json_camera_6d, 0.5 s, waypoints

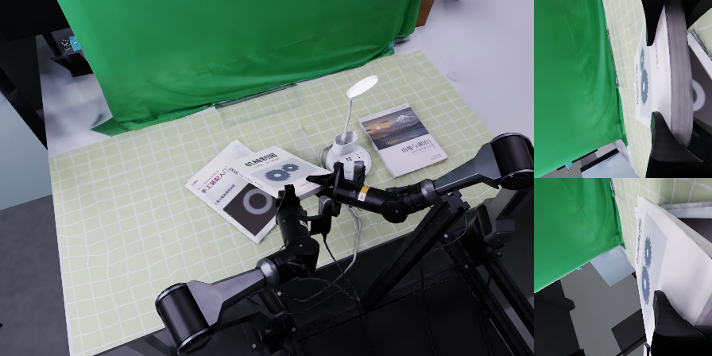R 115 13 1033, -84 -24 49, 2 89 46, 19. L 41 49 966, -14 -47 87, 1 88 48, 18. Camera 1040, 0 -51 -86
{"right": {"position": [0.115, 0.013, 1.033], "rotation": [0.539, -0.400, 0.741, 0.020, 0.886, 0.464], "gripper": 0.019}, "left": {"position": [0.041, 0.049, 0.966], "rotation": [0.991, -0.070, 0.118, 0.005, 0.877, 0.480], "gripper": 0.018}}

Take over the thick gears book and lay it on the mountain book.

{"right": {"position": [0.115, 0.008, 1.028], "rotation": [0.537, -0.413, 0.736, -0.003, 0.871, 0.491], "gripper": 0.000}, "left": {"position": [0.042, 0.042, 0.961], "rotation": [0.991, -0.085, 0.104, 0.020, 0.858, 0.513], "gripper": 0.056}}
